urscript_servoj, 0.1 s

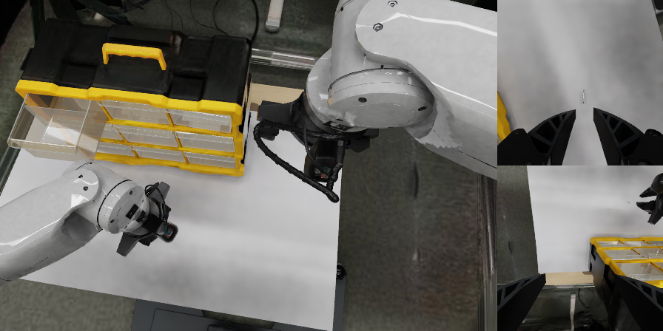R joints 40 -49 -26 -113 13 -27 68, 379 -68 361, 17 15 -98, -7 99 14, 79. L joints 82 -37 -54 -127 42 30 -88, 266 179 79, 6 -9 -99, -94 33 -9, 31. Camera 125 -34 844, 37 6 -93, 17 -99 0
servoj([0.7052, -0.8628, -0.4573, -1.9744, 0.2238, -0.4701, 1.1788]) # right
rq_move(4) # right
servoj([1.4263, -0.6412, -0.9419, -2.2169, 0.7305, 0.5249, -1.5282]) # left
rq_move(157) # left

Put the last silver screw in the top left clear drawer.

servoj([0.7031, -0.8629, -0.4575, -1.9739, 0.2237, -0.4700, 1.1801]) # right
rq_move(0) # right
servoj([1.1446, -0.6323, -0.6558, -2.1326, 0.6926, 0.5755, -1.5616]) # left
rq_move(152) # left
